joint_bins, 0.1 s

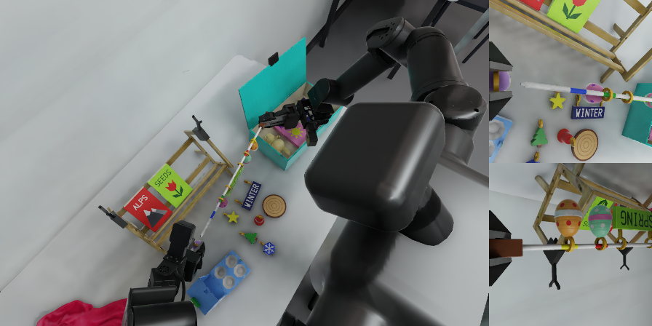R joints 109 -113 -46 -87 26 -7 -64, 401 -283 197, 68 74 0, 0 0 100, 18. L joints 3 66 -21 -135 25 48 -37, 318 184 197, 17 -55 -82, -96 -30 0, 21. Camera 135 202 989, 26 -35 -90, -81 -58 0

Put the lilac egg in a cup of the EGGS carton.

128 128 128 128 128 128 128 0 153 115 152 117 145 146 160 46
